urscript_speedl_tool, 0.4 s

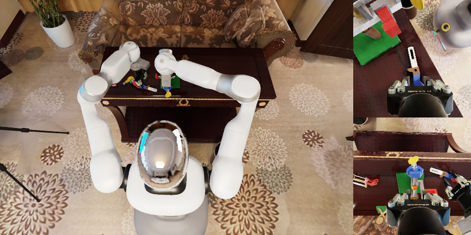R -47 892 773, -1 87 49, -100 -1 -2, 30. L -206 1039 823, 10 99 0, -47 4 -88, 37. Camera 1054, 1 87 49, 100 -1 0

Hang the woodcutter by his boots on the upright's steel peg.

speedl(in_tool([0.000, 0.000, 0.000, 0.00, 0.00, 0.00]), a=5) # right
rq_move(178) # right
speedl(in_tool([0.000, 0.000, -0.001, 0.01, 0.00, 0.00]), a=5) # left
rq_move(255) # left
